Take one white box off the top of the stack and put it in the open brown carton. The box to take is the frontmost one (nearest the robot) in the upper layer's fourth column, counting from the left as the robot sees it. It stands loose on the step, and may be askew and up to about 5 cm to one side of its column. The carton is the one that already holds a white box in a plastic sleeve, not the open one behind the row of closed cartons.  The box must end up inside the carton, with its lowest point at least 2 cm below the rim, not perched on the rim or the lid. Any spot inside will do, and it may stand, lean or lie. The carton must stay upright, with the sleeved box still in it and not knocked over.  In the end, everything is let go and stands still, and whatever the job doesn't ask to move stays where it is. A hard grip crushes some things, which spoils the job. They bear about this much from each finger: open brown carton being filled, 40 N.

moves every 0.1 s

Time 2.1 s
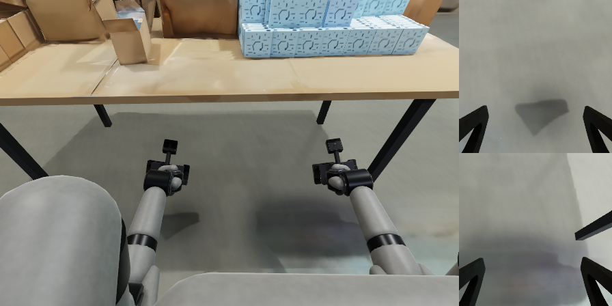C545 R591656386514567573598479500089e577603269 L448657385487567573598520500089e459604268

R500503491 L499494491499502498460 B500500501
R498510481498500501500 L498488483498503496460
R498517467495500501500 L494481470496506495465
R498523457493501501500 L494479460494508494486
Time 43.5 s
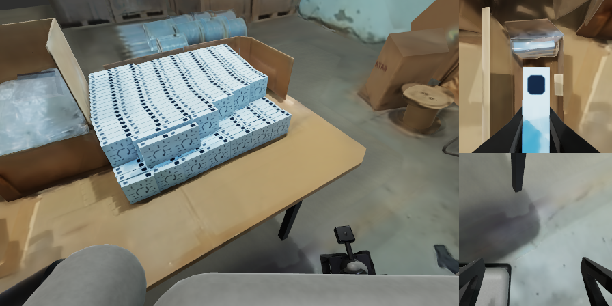C545 R586684319510583555599485504089e575605218 L342594303464588531577509563019e414565239

L499497501
L499498501
hold
hold
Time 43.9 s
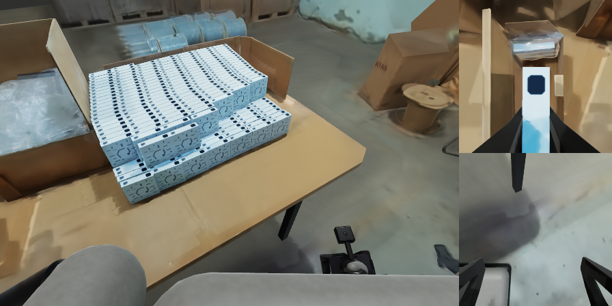C545 R586684319510583555599485504089e575605218 L342594304463588532577509563019e414565239

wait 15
L500499500500499500504
L501506499499499500490
L503514499499500499493
L505523498500500499493
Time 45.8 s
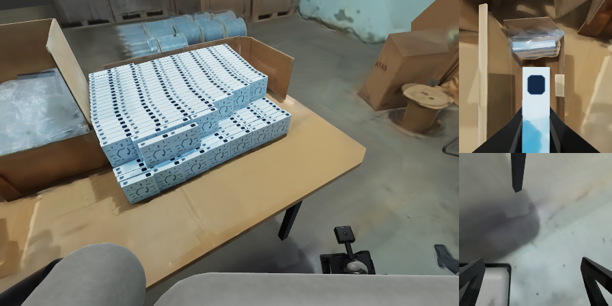C545 R586684319510583555599485504089e575605218 L342597303463587531577510563019e415567238

L505527498500499499493
L504534496
L501534498
L499534498
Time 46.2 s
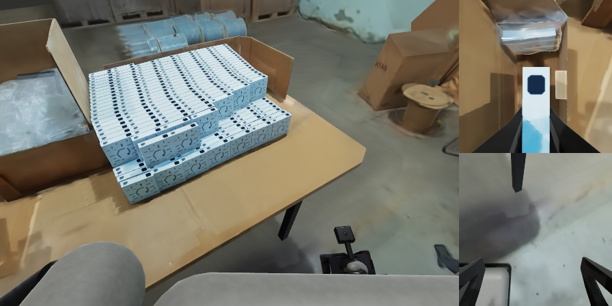C545 R586684319510583555599485504089e575605218 L343610303463588532577509563019e417572236

L499537496
L498535494
L497533494
L497528495
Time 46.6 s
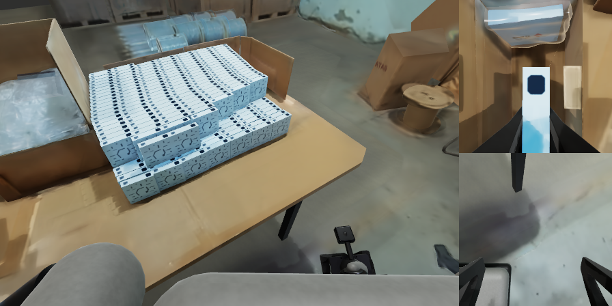C545 R586684319510583555599485504089e575605218 L342624302463588531577510564019e418575235

L499523496
L499516497
L500513498
L500507499
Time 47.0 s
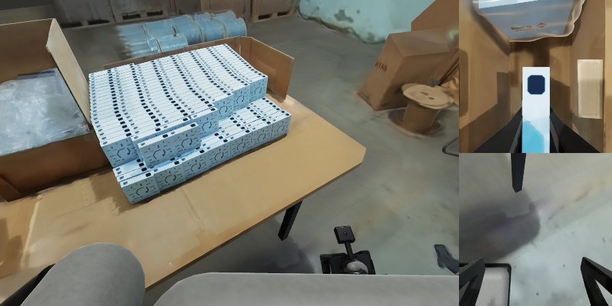C545 R586684319510583555599485504089e575605218 L341630301463588530576510564019e418576235

L501503499
hold
hold
hold
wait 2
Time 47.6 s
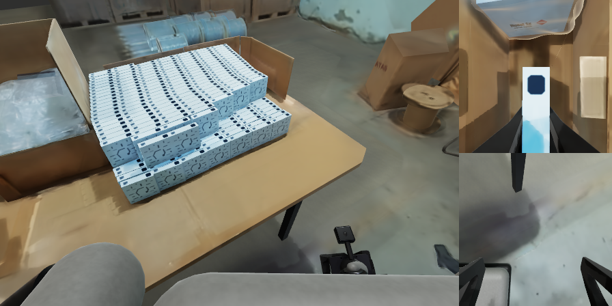C545 R586684319510583555599485504089e575605218 L341630301463588530576510564019e418576235

hold
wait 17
L500499500500500500514
L500499500500500500510
L500499500500500500506
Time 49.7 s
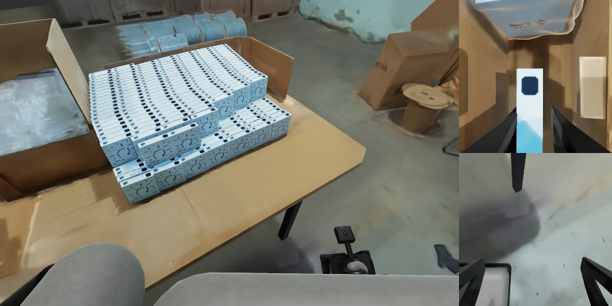C545 R586684319510583555599485504089e575605218 L341630301463588531576510564028e418576235

hold
hold
hold
L501494500
L501488500
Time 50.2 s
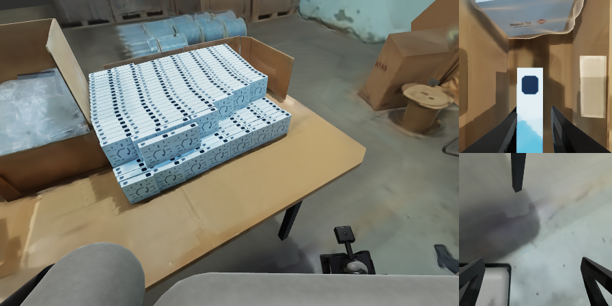C545 R586684319510583555599485504089e575605218 L341630301463588530576510564028e418576235

L501478500
L502471501
L504463501
L506458501
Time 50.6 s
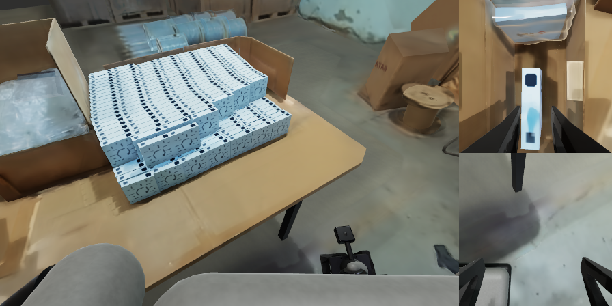C545 R586684319510583555599485504089e575605218 L343618301464588531576508564028e418574234

L507455502
L507455502
L506457503500500502517
L506459505500500502516
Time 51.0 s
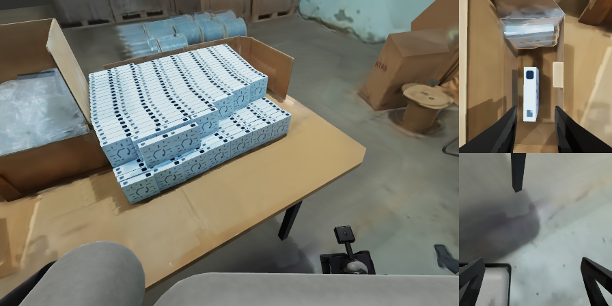C545 R586684319510583555599485504089e575605218 L346602301464588531576509564039e417571236

L505467503500500501510
L504473502
L502484502
L499494499
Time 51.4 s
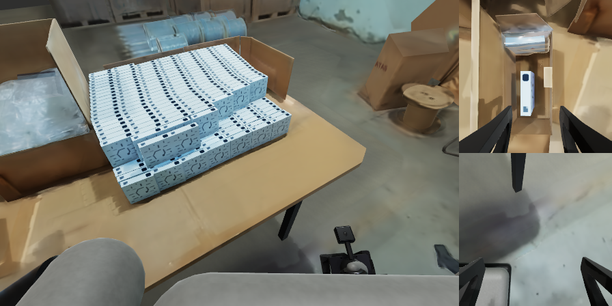C545 R586684319510583555599485504089e575605218 L348593303464587533577508564044e416569237

L499499497
L499500497
L499499497
L499499498
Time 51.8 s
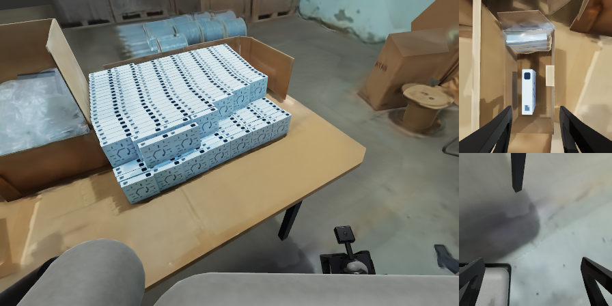C545 R586684319510583555599485504089e575605218 L347593302464588532576508564044e416569237

L499499498
L500497500
L500498500
L500498500
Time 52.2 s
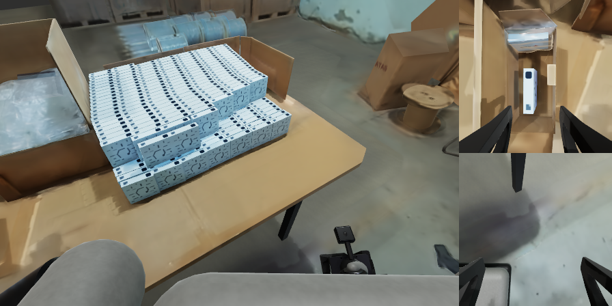C545 R586684319510583555599485504089e575605218 L347594302463588531576509564044e416569237

L500498501
L500498501
L500498501
hold
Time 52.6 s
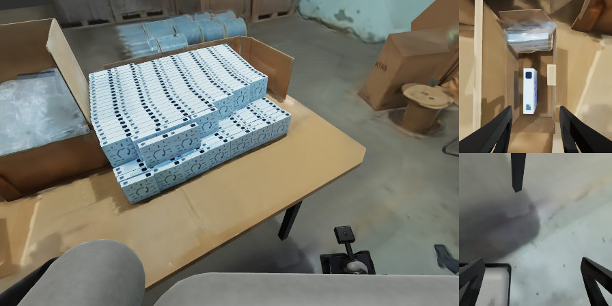C545 R586684319510583555599485504089e575605218 L347593302463588531576509564044e416569237

hold
hold
hold
hold
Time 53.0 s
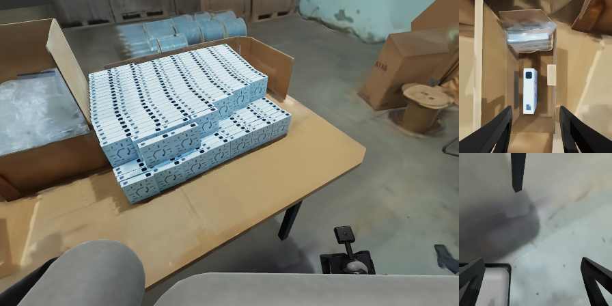C545 R586684319510583555599485504089e575605218 L347593302463588531576509564044e416569237

hold
hold
hold
hold
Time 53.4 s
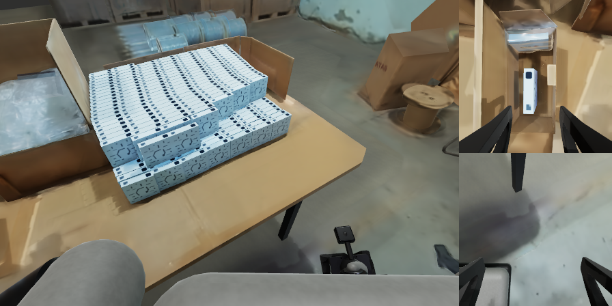C545 R586684319510583555599485504089e575605218 L347593302463588531576509564044e416569237

hold
hold
hold
hold
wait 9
done
